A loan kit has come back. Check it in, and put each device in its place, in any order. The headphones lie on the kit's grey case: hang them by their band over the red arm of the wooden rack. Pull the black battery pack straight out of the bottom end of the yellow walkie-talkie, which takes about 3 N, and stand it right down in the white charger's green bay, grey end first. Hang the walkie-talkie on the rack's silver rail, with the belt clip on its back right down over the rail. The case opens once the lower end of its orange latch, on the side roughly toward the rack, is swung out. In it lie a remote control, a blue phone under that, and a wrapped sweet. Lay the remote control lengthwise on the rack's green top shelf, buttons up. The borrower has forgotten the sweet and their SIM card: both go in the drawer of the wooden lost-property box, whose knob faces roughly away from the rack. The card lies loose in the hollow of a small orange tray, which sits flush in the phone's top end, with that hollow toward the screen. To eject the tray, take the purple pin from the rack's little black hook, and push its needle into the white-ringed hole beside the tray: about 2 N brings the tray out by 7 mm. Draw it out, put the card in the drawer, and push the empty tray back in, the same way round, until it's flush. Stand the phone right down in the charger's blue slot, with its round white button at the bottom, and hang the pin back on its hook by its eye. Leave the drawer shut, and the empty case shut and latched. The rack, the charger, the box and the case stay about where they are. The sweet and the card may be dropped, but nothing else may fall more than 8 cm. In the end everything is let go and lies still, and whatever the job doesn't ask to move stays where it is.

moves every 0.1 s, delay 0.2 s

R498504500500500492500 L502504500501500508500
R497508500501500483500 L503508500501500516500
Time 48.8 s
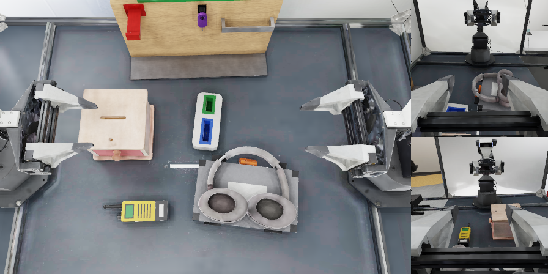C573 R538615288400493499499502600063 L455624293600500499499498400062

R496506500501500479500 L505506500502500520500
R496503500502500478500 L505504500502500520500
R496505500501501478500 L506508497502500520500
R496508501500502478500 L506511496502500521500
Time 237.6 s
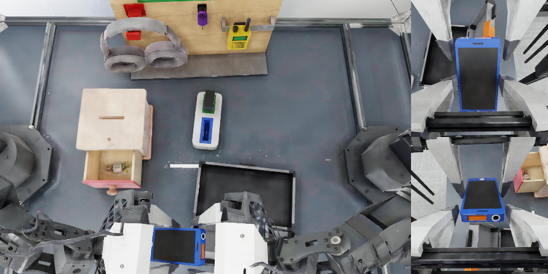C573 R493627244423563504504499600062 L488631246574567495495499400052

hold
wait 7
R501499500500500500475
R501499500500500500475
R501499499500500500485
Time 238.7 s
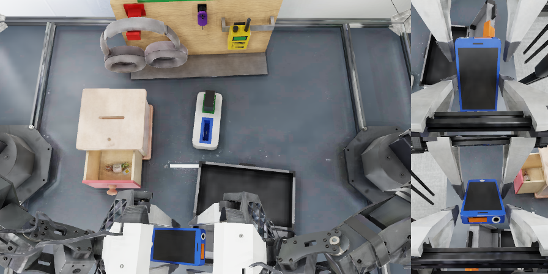C573 R493627244422563504504499600052 L488631246574567495494499400052

R501499499500500500485
R501499499500500500485
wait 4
L500501500500500500514
L500501500500500500511
L500500500500500500509
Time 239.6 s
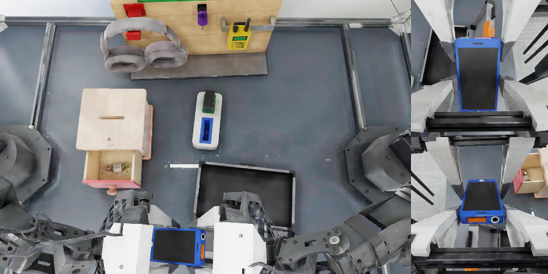C573 R493627245423563504504499600052 L488631246574567495494499400053

hold
L489491501
L478481501
L481484501
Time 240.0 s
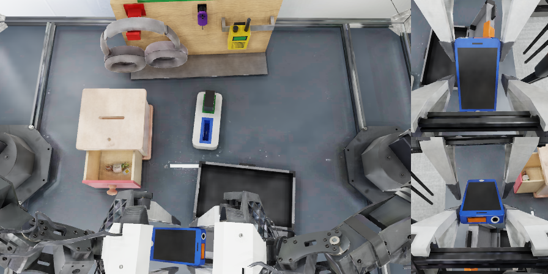C573 R493627245423563504504498600052 L487630246574567496495499400062

R503507513501500497490 L479492502500498501500
R507514526502502495490 L477499504500495503500
R511519538502504492490 L472500506500493504500
R508512530501503495490 L480503504501496503500
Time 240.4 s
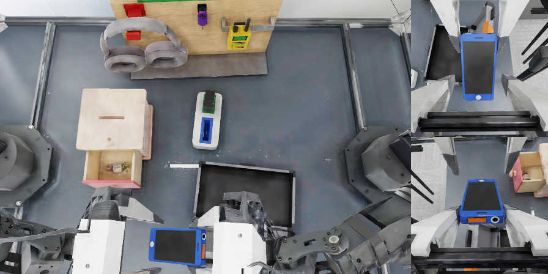C573 R494630248425566506505497600052 L479623247574567497499497400062

R510512529501503494490 L485514506500493504490
R512516533502503493490 L487525508500489505490
R514520538502503492490 L486531510500487506494
R510514530502503494490 L490523506501492505500
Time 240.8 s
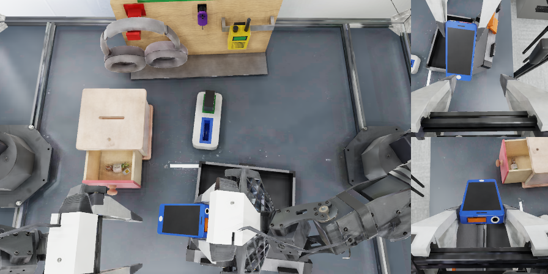C573 R496634257429570508507495600052 L474625248572569502508494400053

R511514529502503494490 L490524506501492505493
R513517531502503492490 L489528508500489505493
R514520538502504491490 L485532509500487506500
R511515530501504494490 L490525507502491505500
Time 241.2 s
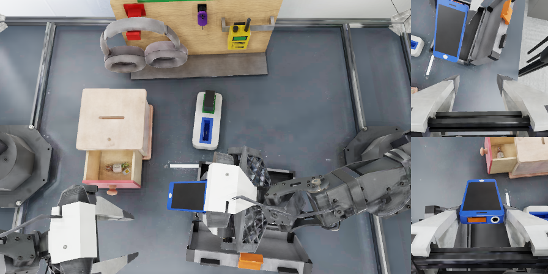C573 R498639267435575513510492599052 L470631250569572508520491402046

R512515528501503494490 L490526507502492506493
R513517530502502493490 L488531508501489507493
R515520538502503491490 L486536509501487508500
R511514529501503493490 L489528506502491506500
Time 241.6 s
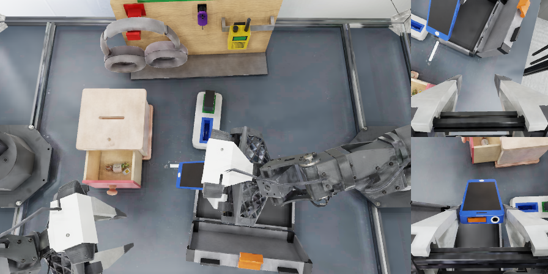C573 R501644277441579516512488599052 L466636252565575514533489406040

R512515528501504493490 L489528506502491506493
R513518529501503492490 L487531508501489507493
R516522537502504491490 L485535510501487508495
R513518528501503493490 L488527508502492506500
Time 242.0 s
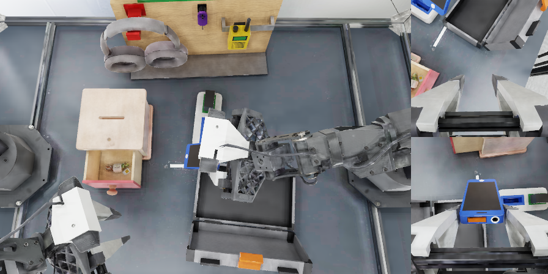C573 R503648287447583520514485598052 L463643253559578520545488412034

R512519527501503493490 L487528507502491506493
R513522529501503491490 L486531509502489507493
R515527536502504490490 L484535510501487508500
R513527530501503491490 L480540512501484509492
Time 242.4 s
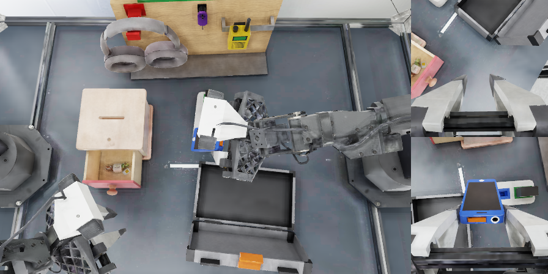C573 R506653299454586524517481597052 L459650255551582525559488420026

R511527520501502493490 L477544514500481510493
R509526513500501494490 L475546516500480510489
R508525512500501495490 L475547517500479511493
R507519509500501496490 L483533514501486508500
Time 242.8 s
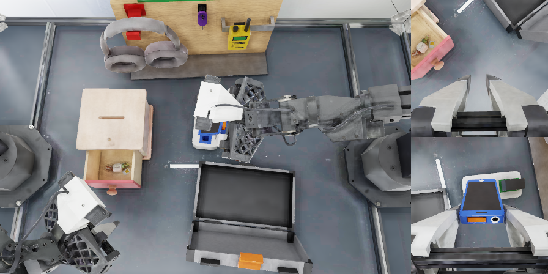C573 R508659306460588527518479596052 L453660257540586530573489433016

R506518505500501497490 L484533515501487508495
R506518503 L484534516501486508495
R505518502 L484535517501486508500
R506516502 L489531517502490506500
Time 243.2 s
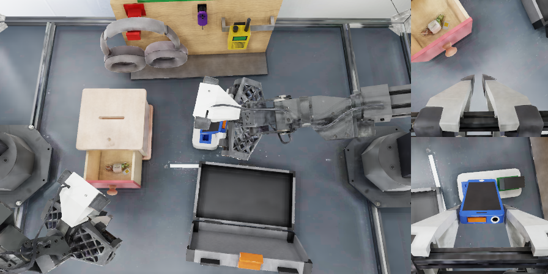C573 R508664308461588528518478596052 L448671259528590533585493448007

R506514501 L493528515503494505500
R506513502 L495525515503496504500
R506513502 L495522514503497504500
R506512502 L495519514503498504500
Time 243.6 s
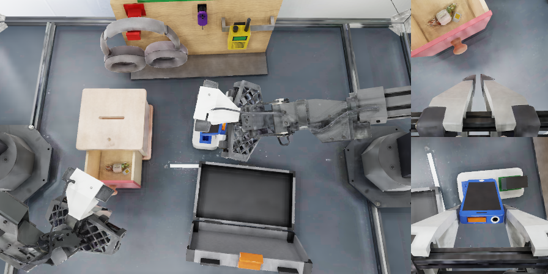C573 R508666308461588528518478596052 L447676261524591534588494453007

R506512502 L495517513503498504500
R506511502 L495517514504498504500
R506511502 L494518513504498503500
R506511502 L494517513504498503500
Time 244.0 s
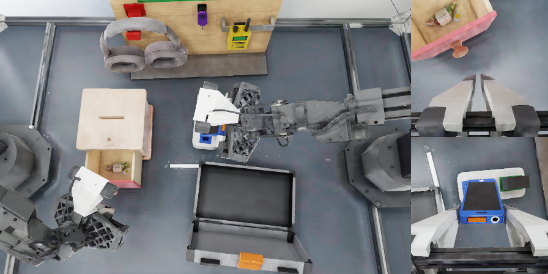C573 R508667308461588528518478596052 L447680262523591533588494454007

R505509502 L494514512503498504500
R506509502 L494511512503498504500
R506508502 L493509511503498503500
R506508502 L493509510504498504500
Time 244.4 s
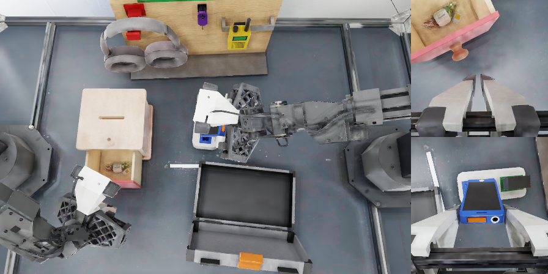C573 R508668308461588527518478596052 L448682263523591533589494455007

R505506501 L493509509504499504500
R503504500 L493509509503499503500
R502502500 L495507508502499502500
L497504505
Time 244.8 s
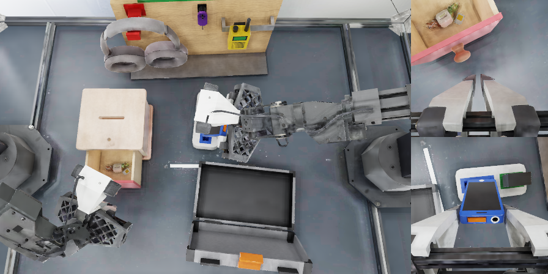C573 R509670308463589528518478596052 L447683264521591535589496455007

L499502502
hold
hold
hold
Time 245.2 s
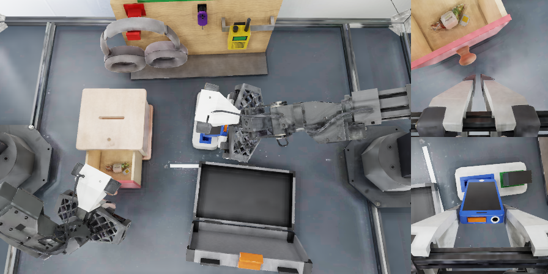C573 R509670308463589527519478596052 L446684265520591536589498455007

hold
R500502500 L500499506
R499504501 L500499513
R500507501 L502499520
R500509502 L503497522500500500500
R502507501 L503497526
R504504501 L503497530
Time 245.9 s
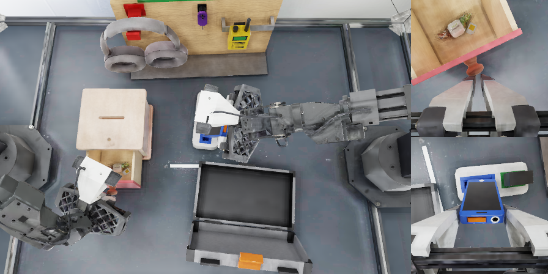C573 R509672309463589527518478596052 L445685272519591537590499456006

R501501501500500496490 L503496527
R497499501500500493490 L503497521
R494498502499500491490 L503497517
R492499501499500491490 L503497515
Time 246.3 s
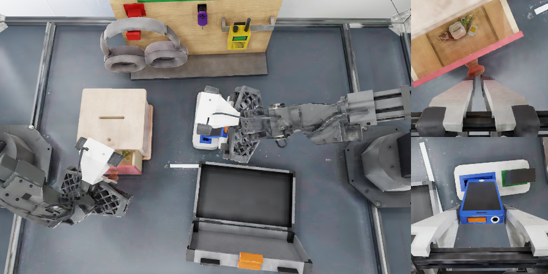C573 R510673309466590527517477596052 L445685279518591537590500456006

R493499500499500493490 L503497514
R494498499499501494490 L502497512
R495499498499500495490 L502497511
R495499496498500496490 L502497511
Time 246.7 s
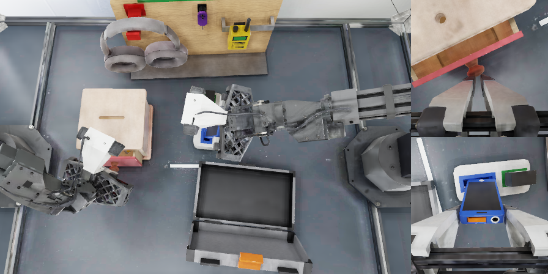C573 R508673309475593527515476596052 L445685284518591537590500456006

R494499498495499494490 L502497510
R493500500492499492490 L502497509
R492499502490499492490 L503497508
R493499503489499492490 L503497508
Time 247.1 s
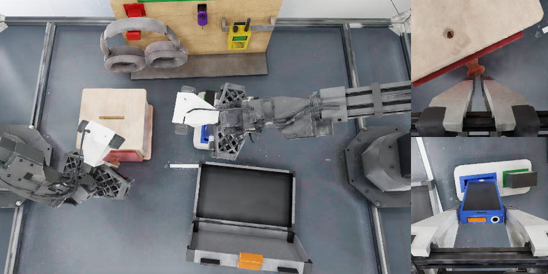C573 R506674309482596523512479597052 L445685287518591537590500456006

R493499504490500492490 L502497507
R493500505491500493490 L502497507
R494499504493500495490 L502497505
R494499504493500495490 L503497505
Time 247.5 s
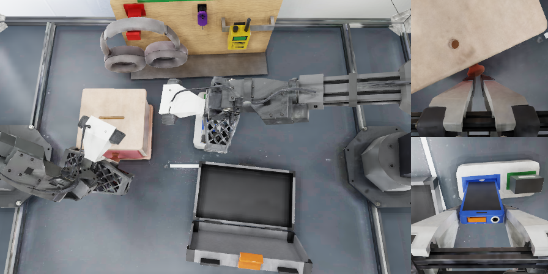C573 R504675310492599512509489599052 L445684289518591537590500456006

R494498504492500495490 L502497505
R494497504493500495490 L502497505
R495496503496500497490 L502498503
R496495501 L502498503
